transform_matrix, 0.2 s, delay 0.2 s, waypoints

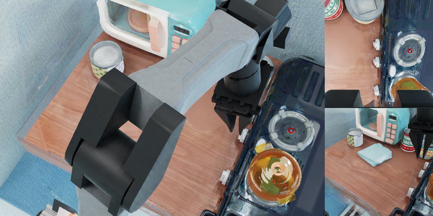R 333 -104 120, 7 -19 -98, 4 -98 20, 13. Camera -15 -140 858, 39 20 -90, 46 -89 0
matrix: 0.996 0.043 0.073 0.333 0.056 -0.980 -0.192 -0.104 0.064 0.195 -0.979 0.120; gripper: 0.013

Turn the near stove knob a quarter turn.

matrix: 0.995 0.069 -0.066 0.326 0.044 -0.943 -0.331 -0.096 -0.085 0.327 -0.941 0.053; gripper: 0.000
